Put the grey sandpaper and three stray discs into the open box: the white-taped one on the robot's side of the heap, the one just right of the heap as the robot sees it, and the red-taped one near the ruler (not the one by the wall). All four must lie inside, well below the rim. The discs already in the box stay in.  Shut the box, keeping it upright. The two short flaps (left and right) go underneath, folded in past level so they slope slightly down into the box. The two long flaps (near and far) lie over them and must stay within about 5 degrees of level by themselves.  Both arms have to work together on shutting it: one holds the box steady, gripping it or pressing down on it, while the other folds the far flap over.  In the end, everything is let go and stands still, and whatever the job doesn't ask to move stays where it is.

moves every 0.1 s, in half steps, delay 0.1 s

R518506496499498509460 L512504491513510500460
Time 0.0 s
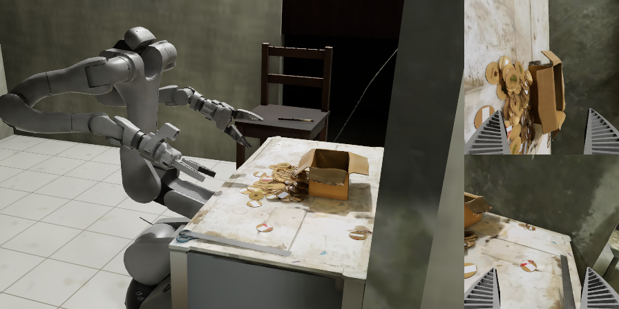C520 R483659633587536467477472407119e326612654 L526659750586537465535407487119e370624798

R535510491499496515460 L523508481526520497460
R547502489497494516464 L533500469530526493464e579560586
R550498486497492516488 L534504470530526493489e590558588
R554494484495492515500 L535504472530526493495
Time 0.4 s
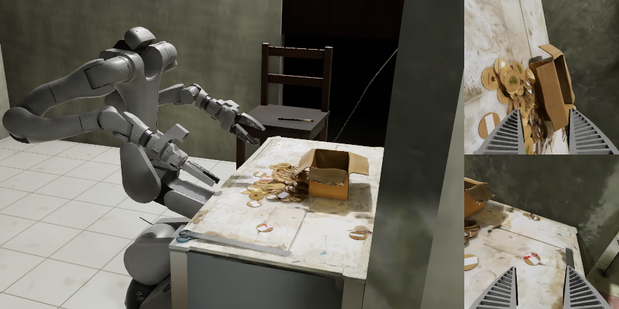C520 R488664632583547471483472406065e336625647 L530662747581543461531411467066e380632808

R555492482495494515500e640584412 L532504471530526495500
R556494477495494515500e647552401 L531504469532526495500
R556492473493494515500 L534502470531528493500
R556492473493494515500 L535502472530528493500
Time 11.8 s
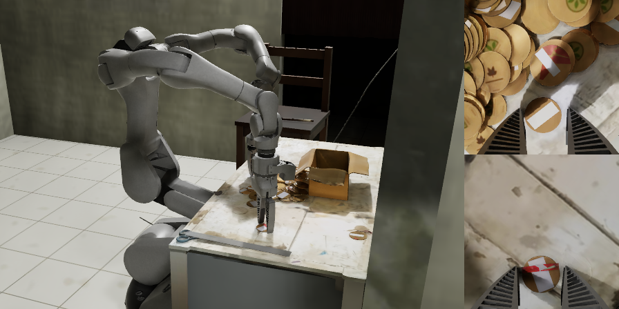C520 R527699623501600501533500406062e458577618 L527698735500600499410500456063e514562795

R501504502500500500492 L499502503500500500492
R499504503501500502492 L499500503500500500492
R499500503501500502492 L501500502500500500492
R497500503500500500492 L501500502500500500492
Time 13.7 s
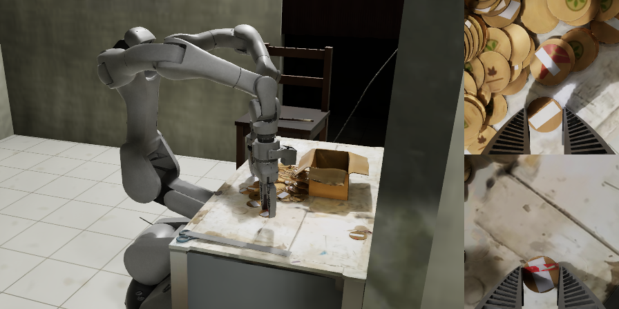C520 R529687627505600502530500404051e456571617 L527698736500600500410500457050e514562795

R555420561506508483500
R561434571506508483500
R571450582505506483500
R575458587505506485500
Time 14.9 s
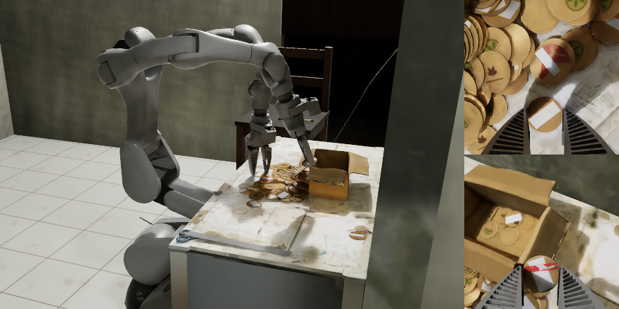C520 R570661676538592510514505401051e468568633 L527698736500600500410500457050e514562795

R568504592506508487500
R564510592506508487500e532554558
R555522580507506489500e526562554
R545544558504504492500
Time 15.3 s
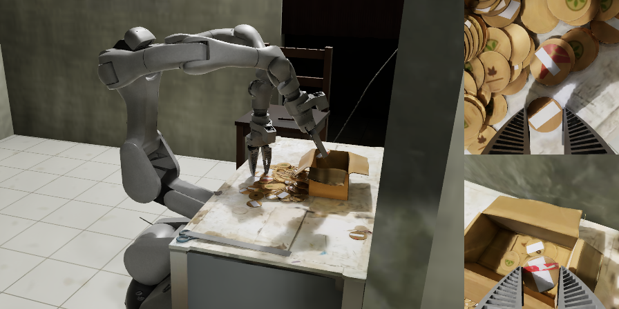C520 R585661693548587512510508401051e474575644 L527698736500600500410500457050e514562795

R538554544502502495500
R531558538503502497500
R520574520
R513582512
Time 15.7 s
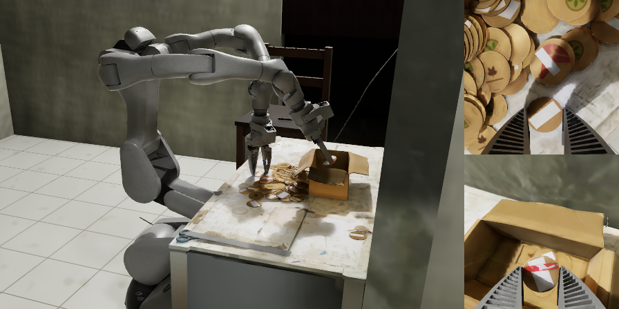C520 R592672700551585512508509401051e477586653 L527698736500600500410500457050e514562795

R508570505
R506554504e496548518
R505538502e496538512
R498536505
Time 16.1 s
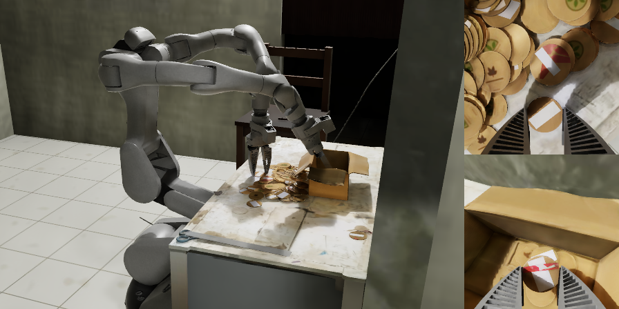C520 R594683701552585512508509401051e477594658 L527698736500600500410500457050e514562795

R500524504
R501518502
R503508501
hold
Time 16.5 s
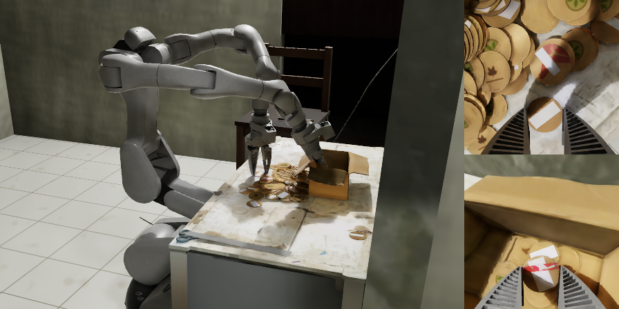C520 R594689701551585512508509401051e477598661 L527698736500600500410500457050e514562795

Re499502492
Re498502490
Re498502490
Re498502490
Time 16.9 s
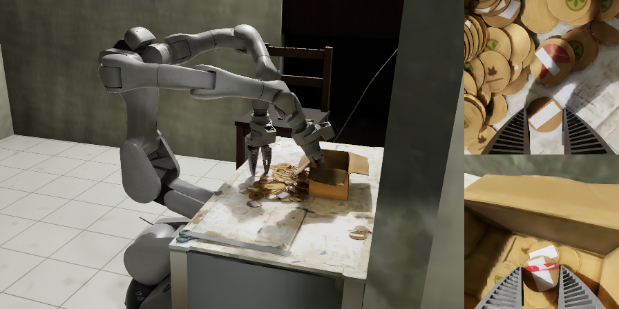C520 R594689701551585512508509401051e477599661 L527698736500600500410500457050e514562795

Re498502490
Re498502490
Re498502490
R501498502501500497514e500498489 L500500500500500500508
R500498500501500497513e500498489
R500500494500500500508
R500502496
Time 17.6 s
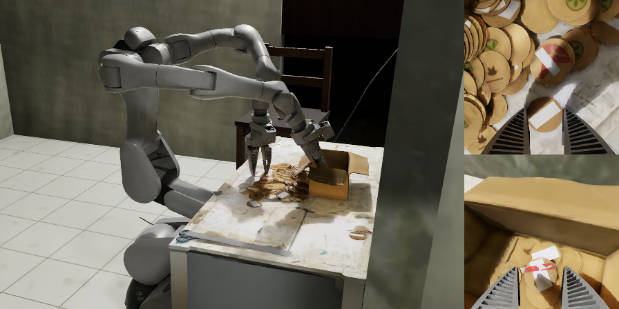C520 R594689702552585513508510401062e477599660 L527698736500600500410500457050e514562795

hold
hold
R494458500
R488412502
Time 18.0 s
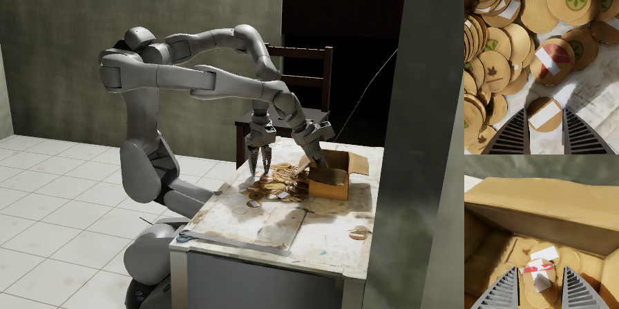C520 R594688702551585513508510401063e477597659 L527698736500600500410500457050e514562795

R486390497498500501500
R481396490496498501500
R461418480495492504500 L502480499498498501500e494474496
R445436471495488508500 L504462499e489462500
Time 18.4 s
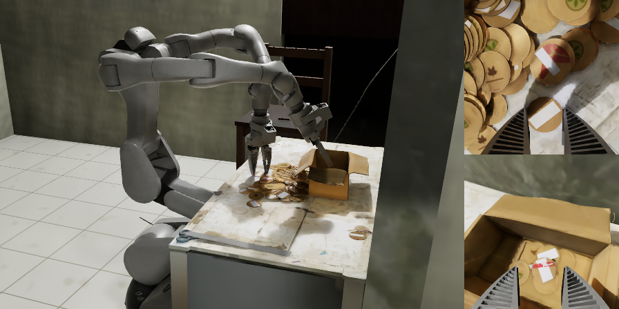C520 R590672702550586512509509401063e477588653 L527698736500600500410500457050e514562795

R427460459490482514500e488468455 L525424482494490496500
R414476453489478517500e487476458 L530404484493484494500
R404498442488478519500 L553400487495482491500
R403498444488478519500 L562404483493482492500
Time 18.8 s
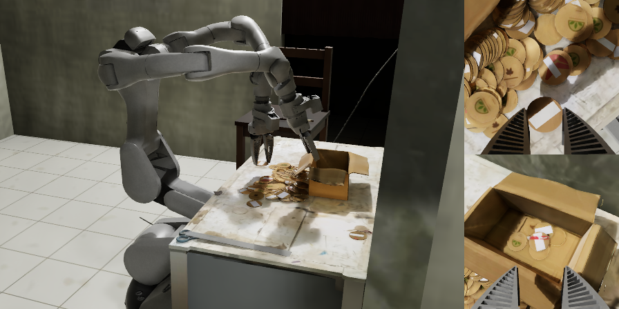C520 R573664695538592513523505403063e474580643 L531684734501600497414500450051e510552796

R405502446486476520500 L577420478493482492500
R405508446486476520500 L588434474493482494500
R406516447488476519500 L594446467494482496500
R406522447488476519500 L598454466494482496500e506482440
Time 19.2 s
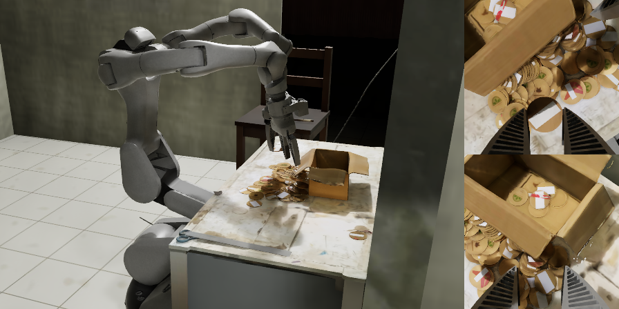C520 R553666684522597510539501408063e472576637 L547668730506600493421501439051e508546793

R405526452488476519500 L598468466494482496500
R406530454488476519500e485484478 L605470467495484493500
R412542458490480519500e485486476 L603484466496484495500
R429540462492484512500 L598498466497482497500
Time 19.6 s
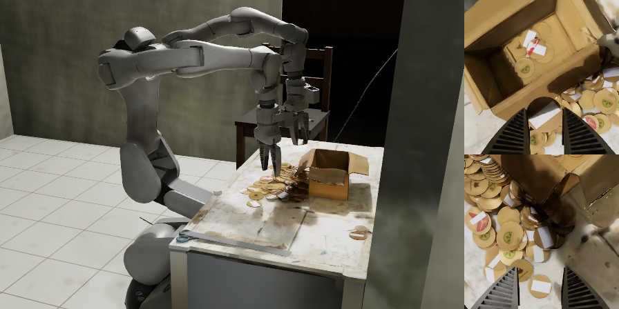C520 R533674675506600504554500416063e469575632 L569661723511599490430501429051e510545781

R444552470495488508500 L593512468495484498500
R452566475496494506500 L586520468495486498500
R467562487e490502485 L562538473497488499500e500550389
R477548496e492490490 L543550473497492499500e492560392
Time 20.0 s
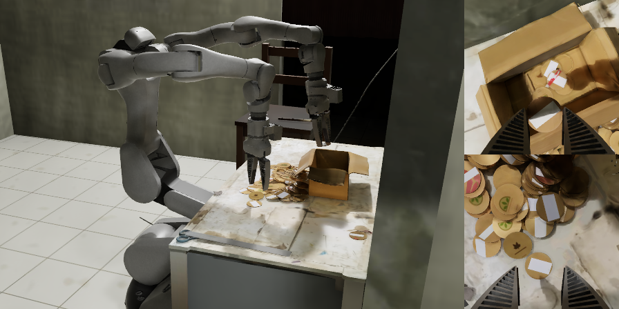C520 R523683669501600500560499420063e466577628 L588661719516598488438501422051e512552764

R495524504 L533558475
R494520502 L517568477497500497500
R495518498 L502586493
R492518496e499478503 L495590498
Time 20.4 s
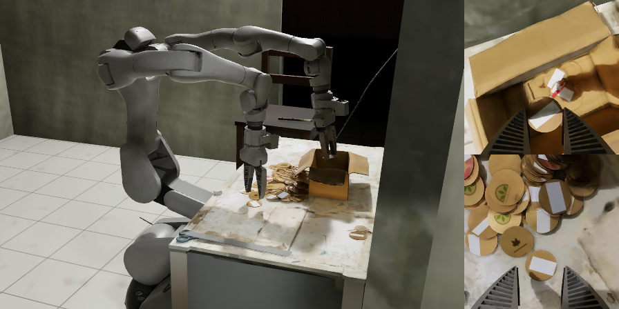C520 R520691668501600500560500420063e465577626 L594674715517598488441501419051e512562751

R497510497e500468506 L493576498
R510490509 L493560498
R504492505 L494544496
L496534495
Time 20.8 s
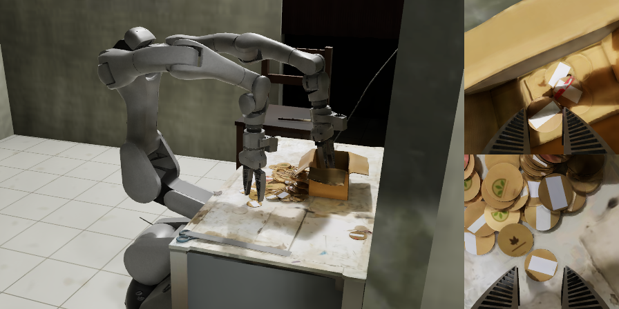C520 R519693667501600500560500420063e465574626 L593687716517598488441501419051e514568752

Re501476508 L498524494
Re502472510 L499520496
R508492505 L499512498
R504496505 L499506498
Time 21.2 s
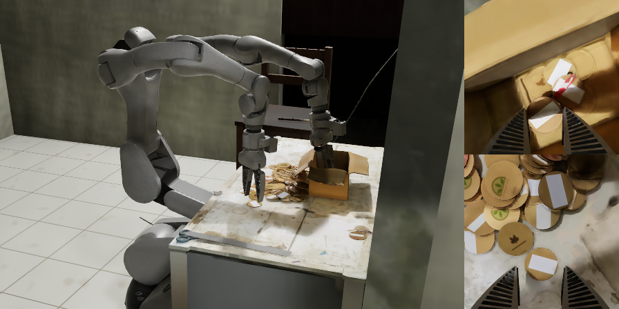C520 R519693667500600500560500420063e465571627 L593692716517598488441500419051e514571752

L500504496e500508494
L500502494
L502498493
L504498492
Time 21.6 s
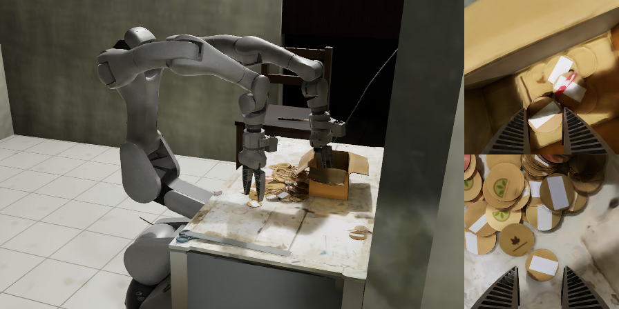C520 R519693668500600500560500420063e465571627 L592693716516598488441500419051e514571752

L502498495
L502498495
L502500495
L503500497
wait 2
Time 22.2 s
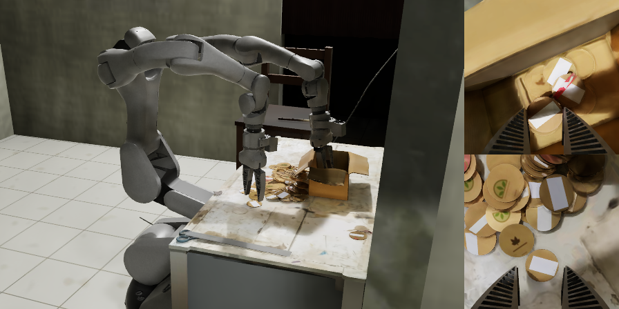C520 R519693668501600500560500420063e465571628 L593692716517598488441500419051e514571752

hold
R503506501
R505514502
R505520502
R502516499
R500514500
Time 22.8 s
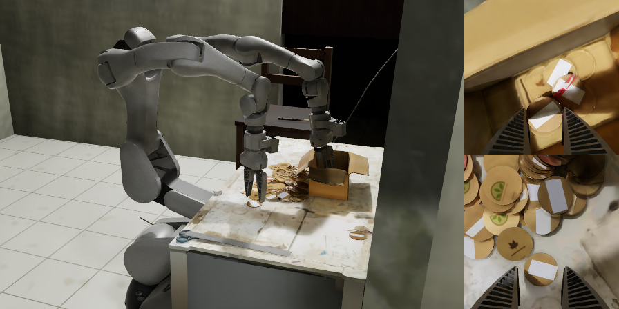C520 R521694668501600500559500419063e466571628 L593692715517598488441500419050e514571752

R498516501e505496507
R497514499e503492508
R501502504
R500504504
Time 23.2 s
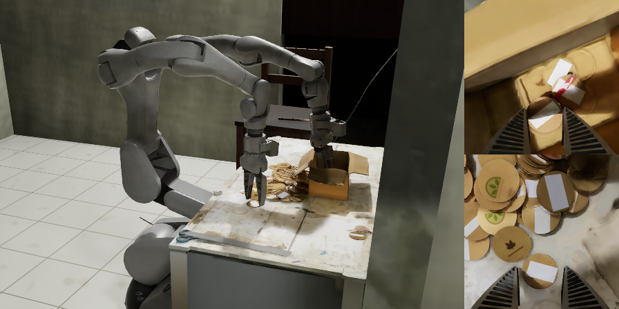C520 R521697668501600500559499420063e467571629 L593692715517598488441500419050e514571752

R497506503
R497506503
R496506501
R496508501
R496508501
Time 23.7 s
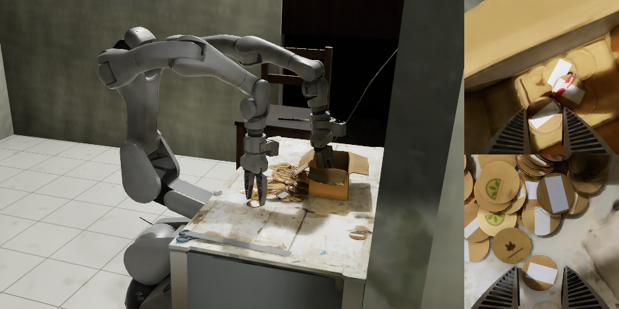C520 R521697668501600500560499420063e467571629 L593692715517598488441500419050e514571752

R496508501
R498508501
R498510501
R498508501
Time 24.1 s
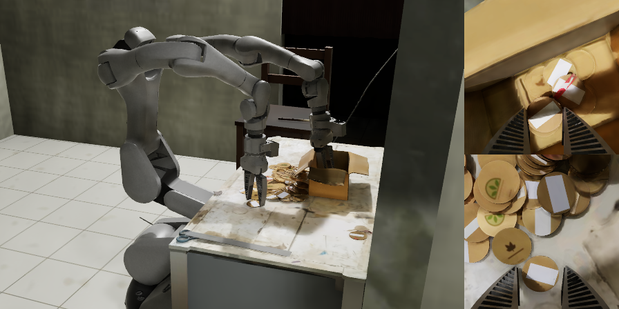C520 R521698668501600500559500420063e467572629 L593692715517598488441500419050e514571752

R497506499
R497504499
R497504499
R497504499
R497504499
R497504499
R497504499
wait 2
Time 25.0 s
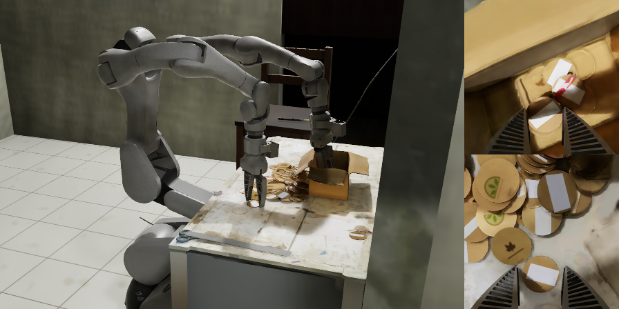C520 R521699668501600500559500420063e467572629 L593692715517598488441500419050e514571752

hold
R500502500
R500504500
R500504500
R500504500
R500504500
R500504500
R500504500
R500504500
R500504500
R500504500
R500500500
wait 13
R500500500500500500495 L500500500500500500514
R500500500500500500495 L500500500500500500513
R500500500500500500492 L499500498500500500508
R500496500500500500492
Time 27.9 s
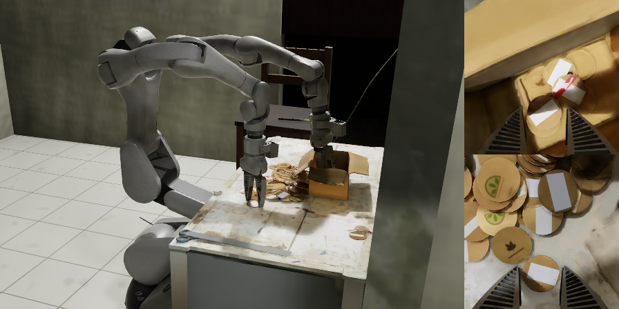C520 R520699668501600501560500420058e467572629 L593692715517598488441500419062e514571752

R500494500500500500492
R500494500500500500492
R500494500500500500492
R502494499500500500495
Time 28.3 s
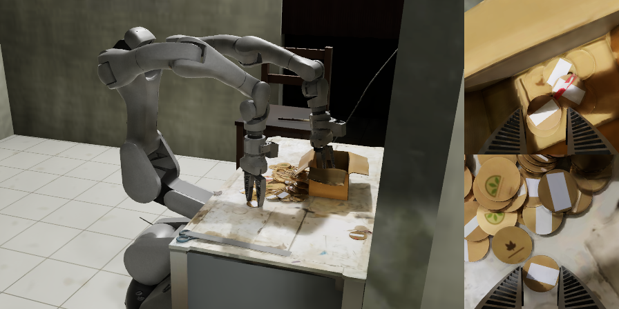C520 R520699668501600501560500420051e467572629 L593692715517598488441500419062e514571752

R502494499500500500495
R502496499500500500506 L502470499
R504496499 L504440499
R506496498 L505434496
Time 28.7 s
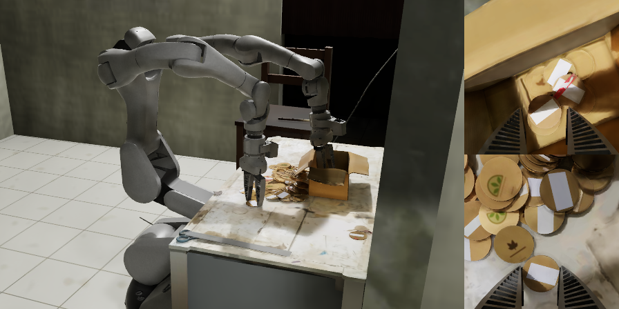C520 R520698668500600501560501420051e467572629 L593691716517598488441500419062e514570752

R506496498 L508430499
R504496499 L506430500
R504496499 L507434502e487480475
R504496499 L505460502e490492478
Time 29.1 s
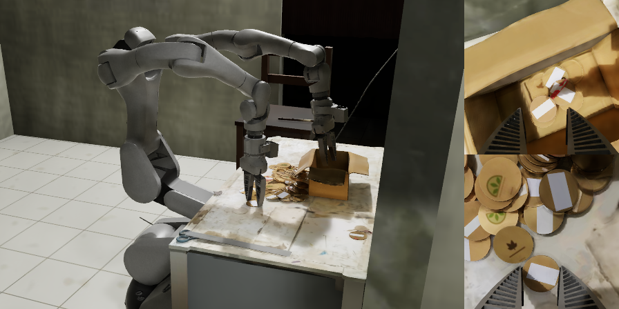C520 R520698668500600501560501420051e467572629 L593677716516598488441500419062e512564750

R504496499 L507458489
R504496499 L504464494
R504496499 L505466502
R504498499 L503472503
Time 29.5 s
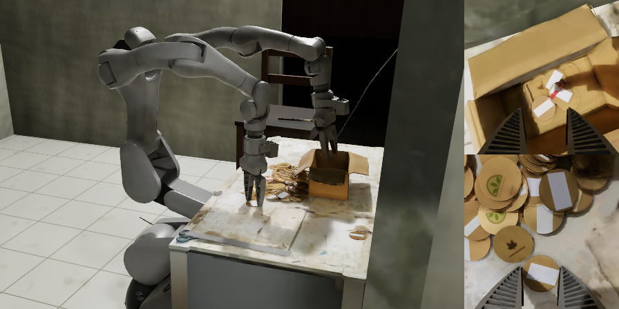C520 R520698668500600501560501420051e467572629 L594671715517598487441500419062e510562747

Re501488504 L501476502
Re502488506 L501478504e494506483
R502496506 L503480503e493508481
R500498504 L508474486
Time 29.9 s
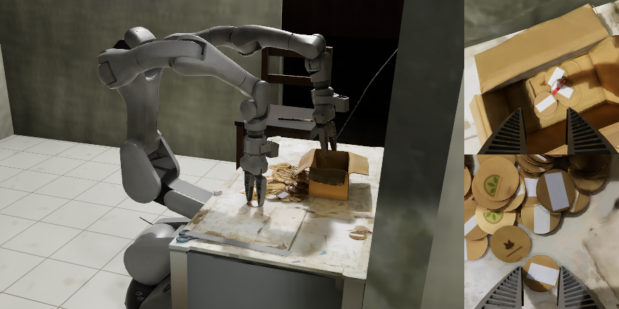C520 R521698667501600500560500420051e467571630 L594668716516598488441500419062e509562744

R497500503 L502482495
R497502503 L501486502
R497502503 L501486504
R497502503 L500492504
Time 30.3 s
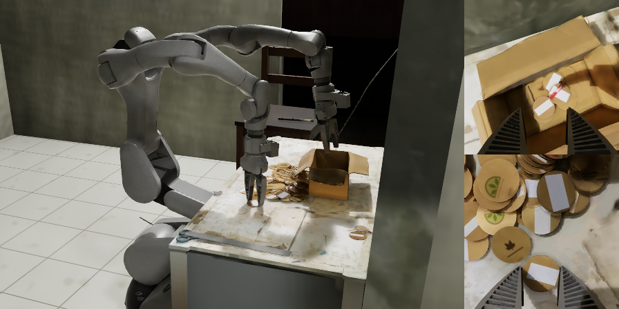C520 R521698668501600500560500420051e467570630 L595665714517598487441500419062e508562742

R497502503 L500494504e500508494
L501494504e500508494
L503490490
L501494497
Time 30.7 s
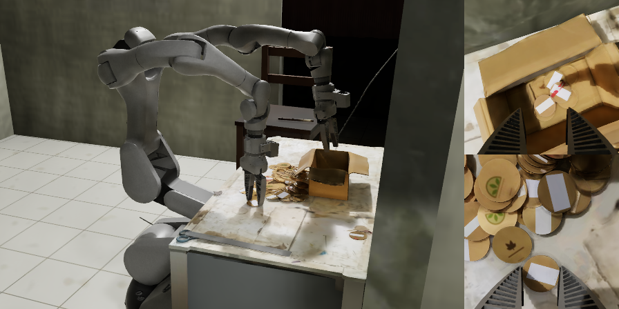C520 R520698668500600501560500420051e467570630 L595664715517598488441500419062e508563742

hold
hold
L501496497
L501496497
